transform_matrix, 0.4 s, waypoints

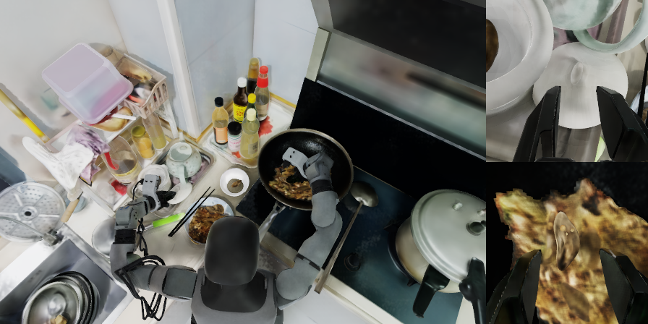R 395 -164 126, 24 37 -90, 85 -53 0, 44. L 323 267 62, 67 -37 -64, -18 -92 35, 29. Camera -115 -16 1017, 53 3 -85, 7 -100 1
right matrix: 0.480 0.845 0.236 0.395 0.758 -0.535 0.373 -0.164 0.442 0.000 -0.897 0.126; gripper: 0.044
left matrix: 0.717 -0.179 0.673 0.323 0.121 -0.920 -0.373 0.267 0.686 0.349 -0.639 0.062; gripper: 0.029

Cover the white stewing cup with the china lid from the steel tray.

right matrix: 0.419 0.865 0.275 0.396 0.797 -0.496 0.344 -0.157 0.434 0.075 -0.898 0.086; gripper: 0.039
left matrix: 0.720 -0.176 0.671 0.348 0.122 -0.920 -0.373 0.254 0.683 0.350 -0.641 0.040; gripper: 0.021
